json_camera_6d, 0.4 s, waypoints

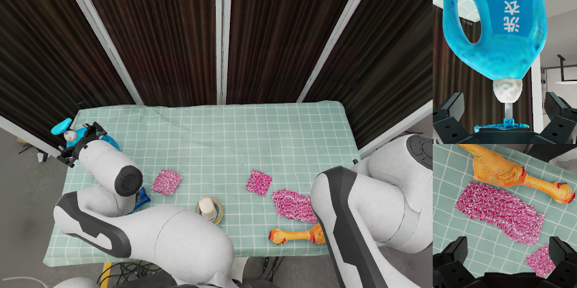R 326 151 639, 2 43 90, -93 34 -13, 85. L -440 -21 717, -74 -33 59, -59 74 -33, 85. Camera 890, -2 -43 -90
{"right": {"position": [0.326, 0.151, 0.639], "rotation": [0.361, 0.840, -0.404, -0.932, 0.336, -0.134], "gripper": 0.085}, "left": {"position": [-0.440, -0.021, 0.717], "rotation": [0.327, 0.585, 0.742, -0.586, 0.742, -0.327], "gripper": 0.085}}

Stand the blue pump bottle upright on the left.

{"right": {"position": [0.326, 0.151, 0.639], "rotation": [0.361, 0.841, -0.403, -0.932, 0.337, -0.133], "gripper": 0.085}, "left": {"position": [-0.425, -0.008, 0.715], "rotation": [0.405, 0.666, 0.627, -0.650, 0.692, -0.314], "gripper": 0.085}}
